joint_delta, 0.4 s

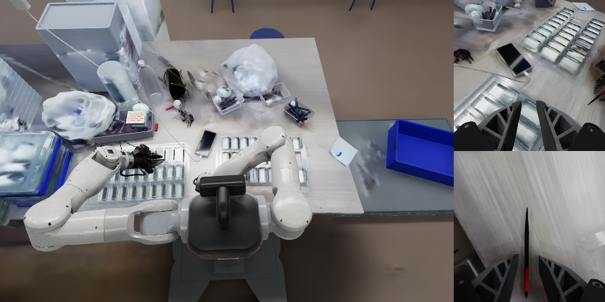R joints -7 -85 -31 -112 137 37 -58, 181 51 18, 1 0 -100, 91 -41 0, 23. L joints 70 20 -43 -113 -69 3 -41, 333 288 204, 34 -64 -69, -84 -54 8, 18. Camera -164 -14 1232, 46 0 -89, -3 -100 -2

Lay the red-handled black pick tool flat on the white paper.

R491496495506493496502477 L500500500500500500500501
